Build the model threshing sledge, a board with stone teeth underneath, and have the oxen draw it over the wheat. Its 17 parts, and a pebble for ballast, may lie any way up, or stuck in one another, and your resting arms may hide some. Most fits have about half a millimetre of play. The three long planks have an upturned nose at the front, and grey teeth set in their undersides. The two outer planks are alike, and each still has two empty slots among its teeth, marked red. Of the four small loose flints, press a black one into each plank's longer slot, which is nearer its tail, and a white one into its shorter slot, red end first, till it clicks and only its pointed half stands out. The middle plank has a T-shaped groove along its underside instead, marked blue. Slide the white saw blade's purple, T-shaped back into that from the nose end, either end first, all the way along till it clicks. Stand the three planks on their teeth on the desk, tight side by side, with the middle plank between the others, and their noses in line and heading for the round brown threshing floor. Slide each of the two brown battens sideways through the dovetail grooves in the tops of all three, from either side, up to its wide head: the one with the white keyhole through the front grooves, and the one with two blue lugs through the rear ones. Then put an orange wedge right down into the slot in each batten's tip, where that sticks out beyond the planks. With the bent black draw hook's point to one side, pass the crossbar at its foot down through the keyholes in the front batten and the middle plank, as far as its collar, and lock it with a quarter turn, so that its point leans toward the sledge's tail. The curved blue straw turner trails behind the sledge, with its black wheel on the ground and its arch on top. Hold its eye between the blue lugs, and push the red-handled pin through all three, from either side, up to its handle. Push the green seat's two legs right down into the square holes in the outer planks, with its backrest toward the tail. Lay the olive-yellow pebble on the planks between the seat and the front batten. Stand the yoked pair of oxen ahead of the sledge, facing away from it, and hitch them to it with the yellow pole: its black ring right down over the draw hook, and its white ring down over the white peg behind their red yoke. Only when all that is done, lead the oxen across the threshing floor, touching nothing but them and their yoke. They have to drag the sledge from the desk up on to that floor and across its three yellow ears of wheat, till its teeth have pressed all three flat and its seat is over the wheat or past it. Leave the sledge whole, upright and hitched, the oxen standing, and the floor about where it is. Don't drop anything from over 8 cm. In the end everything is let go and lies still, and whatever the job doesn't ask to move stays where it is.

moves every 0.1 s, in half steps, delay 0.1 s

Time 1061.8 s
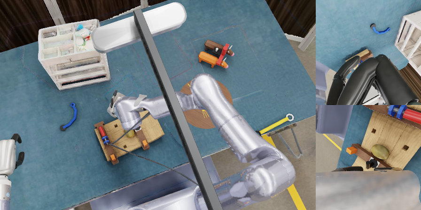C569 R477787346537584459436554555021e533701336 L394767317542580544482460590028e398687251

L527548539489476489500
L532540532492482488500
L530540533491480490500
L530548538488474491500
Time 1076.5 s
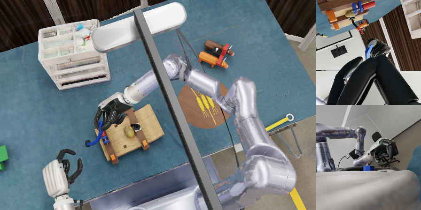C569 R455758329448481417432569527009e558720339 L436769310566520572437464568019e408724237

R493508501476524490496
R495506502478524491496
R495506502478524489496
R494506504478524489496 Le501498487
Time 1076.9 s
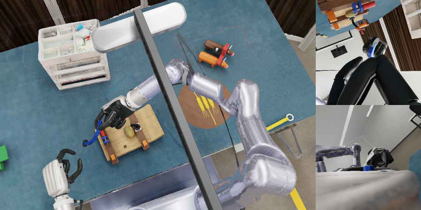C569 R454759329431472433443578525009e560722338 L437769310566520572437464568019e408724237

R494506504478524489496 Le501498486
R495506502478524489496
R496506500480524490496
R497508497481526493496
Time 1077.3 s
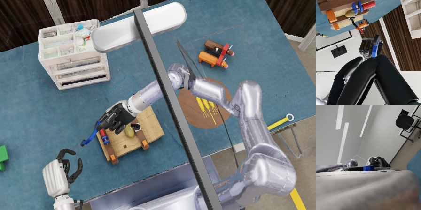C569 R452760330418468453454587521009e563724338 L437769310566520572437464568019e409724236

R499510491481528493496
R500514483483526495496
R502514479488522497496e523528481
R503512482490516498496
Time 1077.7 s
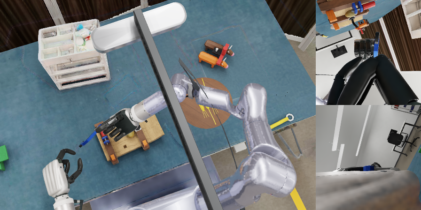C569 R452762327409467475462591517009e568727336 L437769310566520572437464568019e409724236

R502510484494512500496
R501508487494514500496
R500508485494512500496
R501508486494512500496
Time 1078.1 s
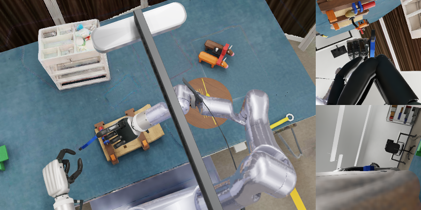C569 R452764324407466488465592515009e570731333 L437769310566520572437464568019e409724236

R501506486494512498496
R499504491e504498501
R500502496e501492507
hold
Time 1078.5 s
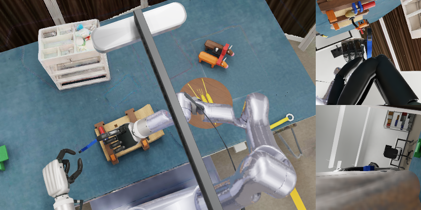C569 R452764323406467492466593515009e571732332 L437769310566520572437464568019e409724236

hold
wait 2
L510504513499504497500
L516506524499506497500
L513504520
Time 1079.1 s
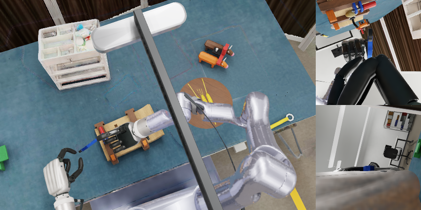C569 R452764323406467492466593515008e571732332 L438770312568520571438465570019e408724237

L513504516499502497500
L513504516
L512502513
L512502509
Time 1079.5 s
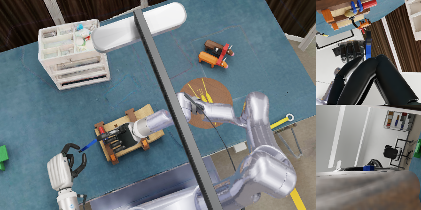C569 R452764323406467492466593515008e571732332 L440770315568520570438465570019e409725239

L512504509
L511504511
L510502508500502500491
L506502507500502500491
